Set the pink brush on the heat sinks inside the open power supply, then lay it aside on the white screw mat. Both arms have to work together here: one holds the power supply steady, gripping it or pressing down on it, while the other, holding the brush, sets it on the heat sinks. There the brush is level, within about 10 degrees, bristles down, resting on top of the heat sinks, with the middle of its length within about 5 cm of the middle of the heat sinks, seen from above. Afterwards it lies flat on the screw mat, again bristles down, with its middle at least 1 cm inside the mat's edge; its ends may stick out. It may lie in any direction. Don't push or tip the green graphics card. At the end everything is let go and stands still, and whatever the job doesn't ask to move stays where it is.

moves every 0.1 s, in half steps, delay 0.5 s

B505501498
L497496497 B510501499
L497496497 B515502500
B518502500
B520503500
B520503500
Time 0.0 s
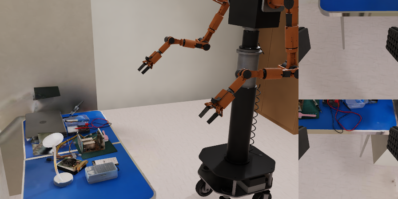C520 R481644789430566475464497593074e608603841 L568660610431568475464498593072e699606653 E500552

B520503500
B520503500
B520503500
B520503500
B520503500
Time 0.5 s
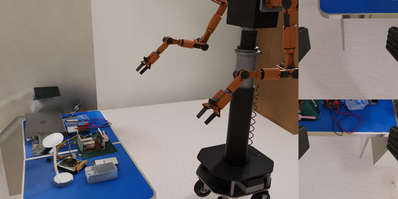C520 R477644787430567475464497593074e605603840 L564661608431568475464498593072e696606651 E500552

B520503500
B520503500
B519503500
B519503500
B519503500
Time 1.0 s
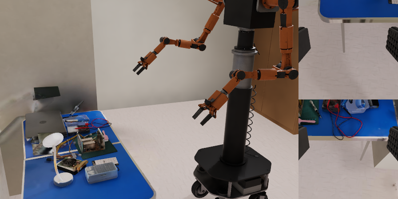C520 R471644784430567475464497593074e599603837 L558661605431568474464498593072e690606649 E500552

B520503500
B520504500
B520504500
B520504500
B520503500
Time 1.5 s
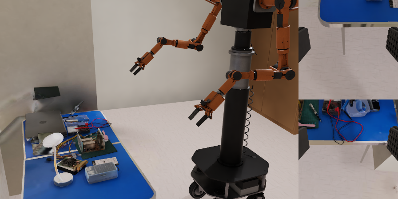C520 R466644781430567475464498593074e593603834 L553661602431568474464498593072e684606646 E500552

B520503500
B520503500
B520503500
B520503500
B520503500
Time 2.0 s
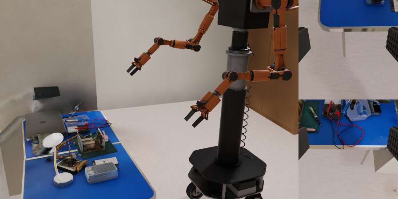C520 R460644778430567475464498593074e588603831 L547661599431568474464498593072e679606643 E500552

B520503500
B520503500
B519503500
B519503500
B519504500
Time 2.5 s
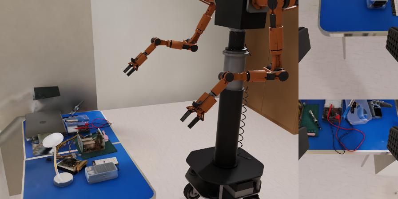C520 R455644776430567475464498593074e582603828 L542661597431568474464498593072e673606640 E500552

B520504500
B520504500
B520503500
B520503500
B520503500
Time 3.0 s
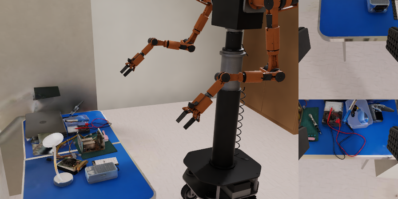C520 R449644773430567475464498593074e577603826 L536661594431568474464498593072e668606637 E500552

B520503500
B520503500
B520503500
B520503500
B520503500
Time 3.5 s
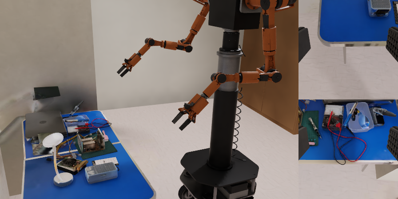C520 R443644770430567475464498593074e571603823 L531661591431568474464498593072e662606634 E500552

B520503500
B519503500
B519504500
B519504500
B520504500
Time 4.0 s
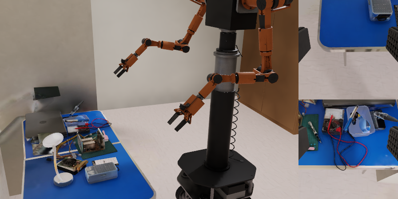C520 R438644767430567475464498593074e566603820 L525661588431568474464498593072e656606632 E500552

B520503500
B520503500
B520503500
B520503500
B520503500
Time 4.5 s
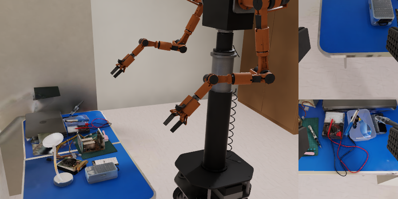C520 R432644764430567475464498593074e560603817 L520661585431568474464498593072e651606629 E500552

B520503500
B520503500
B520503500
B520503500
B520503500
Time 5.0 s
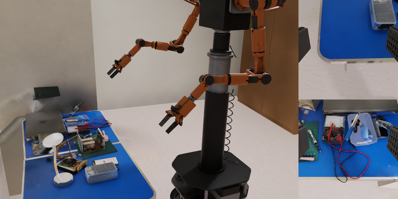C520 R427644761430567475464498593074e555603814 L514661582431568474464498593072e645606626 E500552

B519504500
B519504500
B519504500
B520503500
B520503500
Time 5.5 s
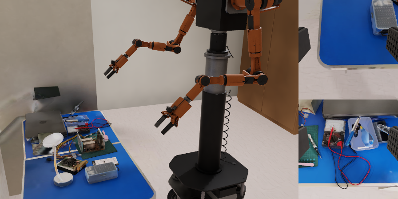C520 R421644759430567475464498593074e549603812 L508661580431568474464498593072e640606623 E500552

B520503500
B520503500
B520503500
B520503500
B520503500
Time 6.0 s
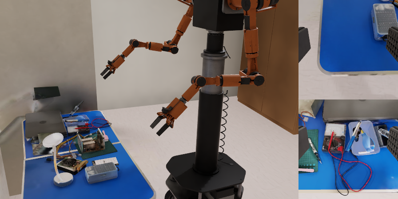C520 R416644756430567475464498593074e544603809 L503661577431568474464498593072e634606620 E500552

B520503500
B520503500
B520503500
B520503500
B520504500
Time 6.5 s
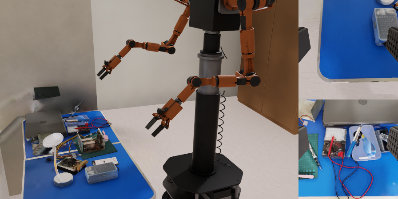C520 R410644753430567475464498593074e538603806 L497661574431568474464498593072e629606617 E500552

B520504500
B520504500
B519503500
B519503500
B519503500
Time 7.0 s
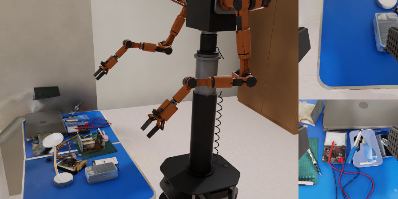C520 R404644750430567475464498593074e532603803 L492661571431568474464498593072e623606615 E500552

B520503500
B520503500
B520503500
B520503500
B520503500
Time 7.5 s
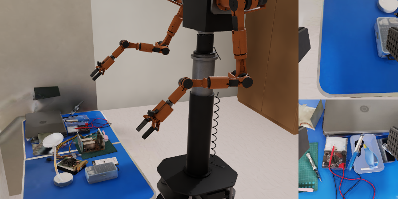C520 R399644747430567475464498593074e527603800 L486661568431568474464498593072e618606612 E500552

B520503500
B520503500
B520504500
B520504500
B520504500
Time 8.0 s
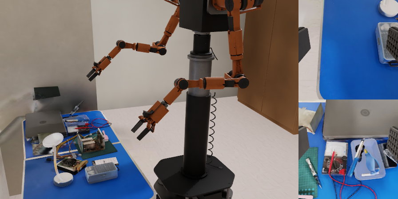C520 R393644745430567475464498593074e521603797 L481661565431568474464498593072e612606609 E500552

B520503500
B519503500
B519503500
B519503500
B520503500
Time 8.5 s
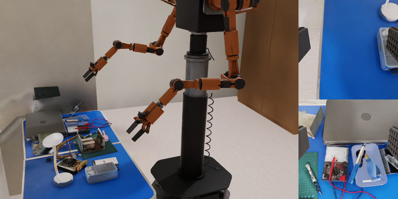C520 R388644742430567475464498593074e516603795 L475661563431568474464498593072e606606606 E500552

B520503500
B520503500
B520503500
B520503500
B520503500
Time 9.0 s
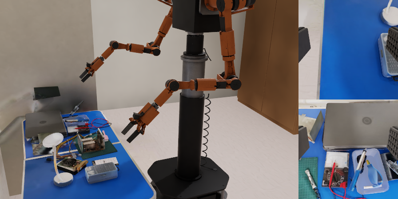C520 R382644739430567475464498593074e510603792 L470661560431568474464498593072e601606603 E500552

B520504500
B520504500
B520504500
B520503500
B520503500
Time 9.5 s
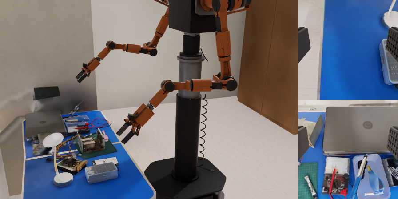C520 R377644736430567475464498593074e505603789 L464661557431568474464498593072e595606600 E500552

B520503500
B520503500
B519503500
B519503500
B519503500
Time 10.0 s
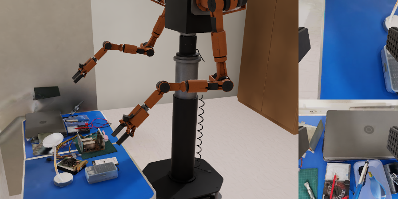C520 R371644733430567475464498593074e499603786 L458661554431568474464498593072e590606598 E500552

B520503500
B520503500
B520503500
B520504500
B520504500
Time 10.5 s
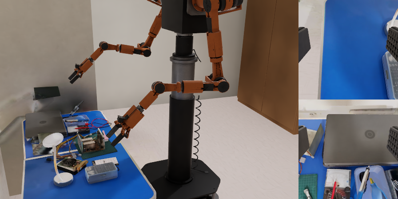C520 R366644730430567475464498593074e493603783 L453661551431568474464498593072e584606595 E500552

B520504500
B520503500
B520503500
B515502500
B510502500
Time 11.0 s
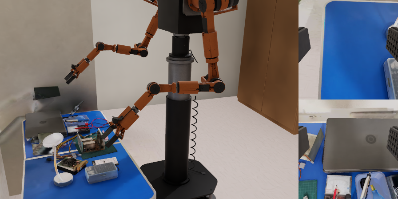C520 R360644728430567475464498593074e488603780 L447661549431568474464498593072e579606592 E500552

B505502500
hold
hold
hold
R510508497503494499500 L498504516500506500500
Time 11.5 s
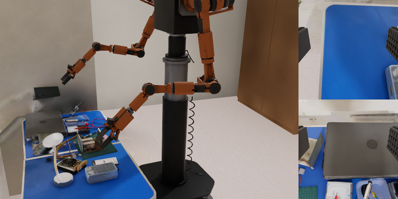C520 R355644725430567475464498593074e483603778 L442661546431568474464498593072e574606589 E500552

R517514494503490499500 L496508533499510497500
R537530488505480498500 L493518564498520495500
R553544484508472497500 L488524588498528495500
R562552483508466495500 L487526598498532495500
R569556481509462493500 L486528604498534493500
R568556483509462493494 L486528606498534493500
